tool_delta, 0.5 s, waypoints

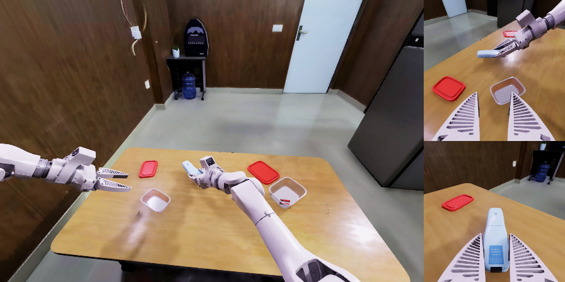R -87 630 600, -51 53 67, 80 1 60, 53. L -349 533 461, 63 68 37, 51 0 -86, 67. Base. Camera 680, 0 58 81, 100 1 0

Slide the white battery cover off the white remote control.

R458509401530500482460 L554570580480498519502
